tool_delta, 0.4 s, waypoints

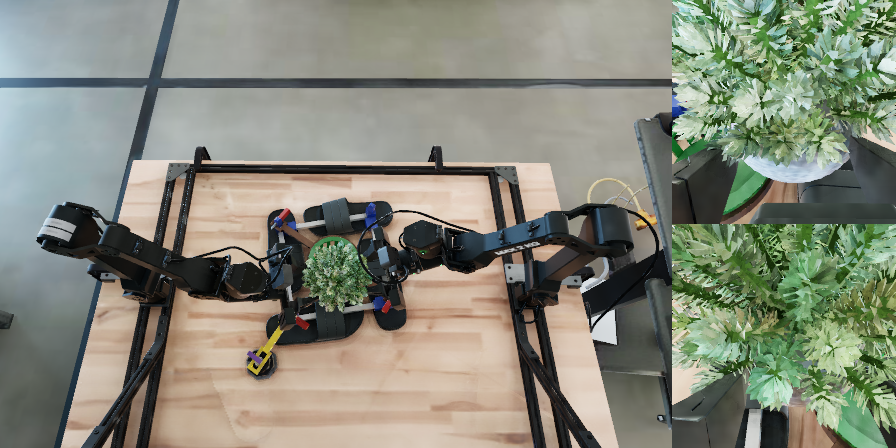R 49 909 298, -91 39 -17, -18 1 98, 58. L -44 906 281, 91 38 16, 18 -1 -98, 59. Camera 1054, 0 90 43, 100 0 0

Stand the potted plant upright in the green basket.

R494558497496501501500 L495439510496501501499
